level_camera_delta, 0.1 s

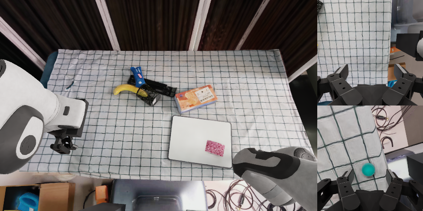R 399 833 59, 0 100 0, -32 0 -95, 62. L -262 544 147, 1 100 0, -5 0 -100, 85. Camera 857, -1 92 40, 100 1 0

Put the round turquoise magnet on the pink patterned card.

R505503503500500499500 L500500500
